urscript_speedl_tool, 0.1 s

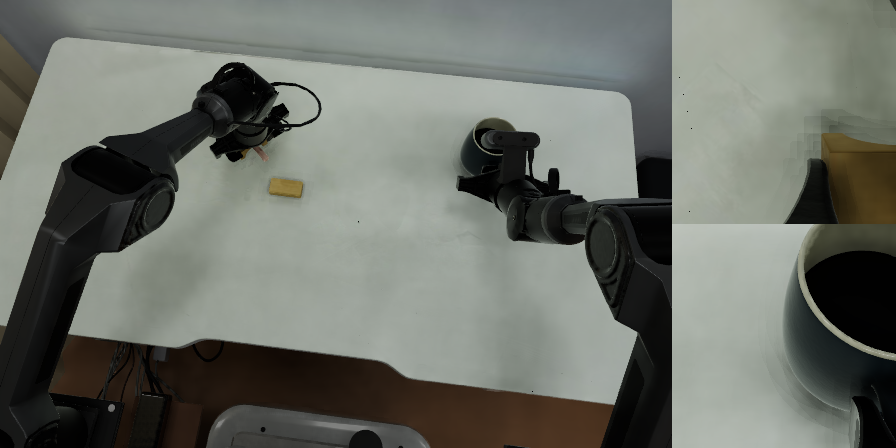R 267 774 363, 4 75 66, 100 0 -7, 18. L -156 808 439, -16 97 18, 81 2 59, 58. Camera 848, 0 94 33, 100 0 0

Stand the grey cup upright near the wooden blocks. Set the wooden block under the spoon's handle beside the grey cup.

speedl(in_tool([0.000, 0.000, 0.000, 0.00, 0.00, 0.00]), a=5) # right
rq_move(255) # right
speedl(in_tool([0.000, 0.000, 0.000, 0.00, 0.00, 0.00]), a=5) # left
rq_move(209) # left
